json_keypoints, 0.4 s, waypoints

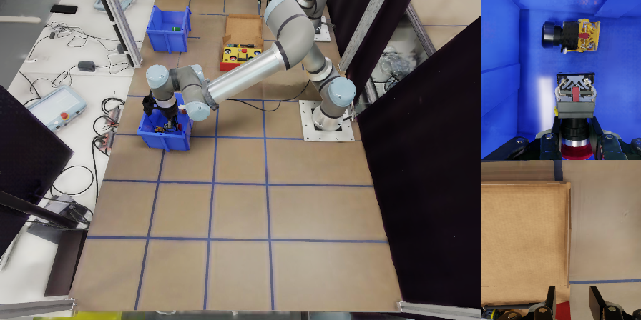R 304 -388 124, 1 51 -86, -100 3 0, 35. L 733 481 86, 0 0 -100, -1 -100 0, 29. Camera 465 1133 1020, -3 -46 -89, -100 -1 3
{"right": {"points": [301.9, -448.6, 227.8, 331.3, -388.8, 124.2, 275.9, -386.9, 124.4]}, "left": {"points": [733.3, 481.4, 206.0, 733.0, 456.5, 86.0, 733.3, 506.0, 85.9]}}

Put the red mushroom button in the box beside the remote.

{"right": {"points": [301.8, -448.5, 227.7, 331.3, -388.7, 124.1, 275.6, -386.8, 124.3]}, "left": {"points": [729.7, 356.4, 243.2, 724.7, 347.8, 123.2, 733.6, 366.1, 123.2]}}
